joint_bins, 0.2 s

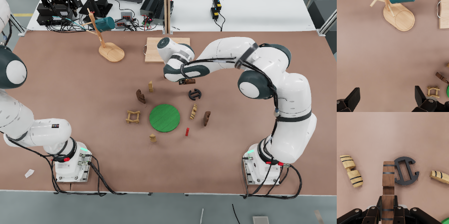R joints 51 31 -2 -98 -15 116 140, 434 -101 112, 5 -33 -94, -99 -13 0, 21. L joints 6 -1 -14 -86 2 84 -6, 534 473 496, -4 2 -100, -4 -100 -2, 90. Camera -281 -27 1123, 44 2 -90, 2 -100 -1

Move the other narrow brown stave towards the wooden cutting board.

132 144 129 152 132 118 134 1 128 128 128 128 128 128 128 255
